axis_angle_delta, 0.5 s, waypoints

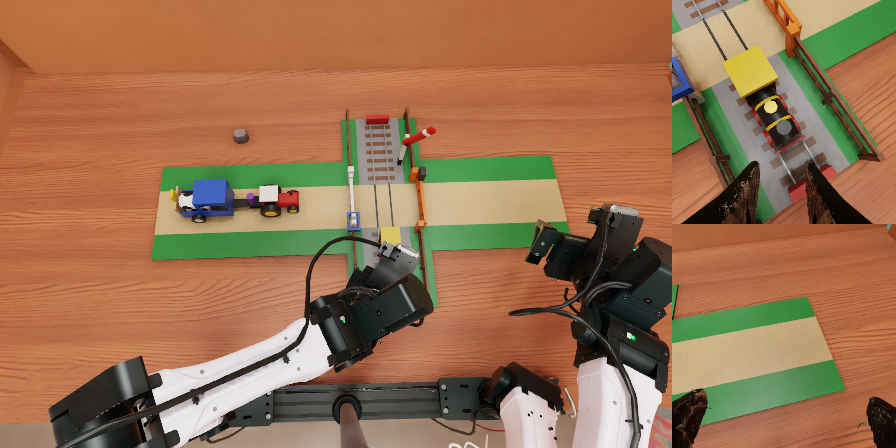R 256 -358 178, 78 -21 -59, -26 -97 0, 96. L 202 -57 104, 53 -33 -78, -51 -86 2, 31. Camera 61 35 795, 34 -1 -94, -3 -100 0

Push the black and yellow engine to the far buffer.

right position: 0.1 0.0 0.6; rotation: -0.53 -0.81 0.25 1.2
left position: 0.8 -0.6 -0.6; rotation: -0.02 -0.67 0.74 2.1; gripper: 3.2
